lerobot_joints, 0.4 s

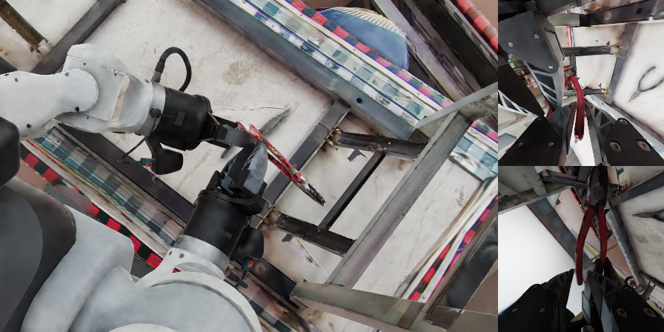R joints -144 -82 74 -117 121 -2 26, 270 -122 851, 99 4 -13, -13 58 -81, 24. L joints 91 -63 -45 -111 93 -33 -26, 293 -108 810, 29 -77 -57, 15 62 -77, 13. Camera 51 -234 1721, 22 11 -97, 47 -88 0
{"right_j1.pos": -144.4, "right_j2.pos": -82.4, "right_j3.pos": 73.9, "right_j4.pos": -117.1, "right_j5.pos": 121.0, "right_j6.pos": -1.7, "right_j7.pos": 26.4, "right_grip.pos": 30, "left_j1.pos": 90.6, "left_j2.pos": -63.1, "left_j3.pos": -45.1, "left_j4.pos": -111.1, "left_j5.pos": 92.9, "left_j6.pos": -32.5, "left_j7.pos": -25.8, "left_grip.pos": 16}

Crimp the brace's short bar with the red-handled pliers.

{"right_j1.pos": -141.6, "right_j2.pos": -83.0, "right_j3.pos": 74.3, "right_j4.pos": -116.3, "right_j5.pos": 121.3, "right_j6.pos": -2.6, "right_j7.pos": 24.7, "right_grip.pos": 29, "left_j1.pos": 88.9, "left_j2.pos": -63.2, "left_j3.pos": -45.6, "left_j4.pos": -109.9, "left_j5.pos": 90.2, "left_j6.pos": -35.5, "left_j7.pos": -26.6, "left_grip.pos": 0}
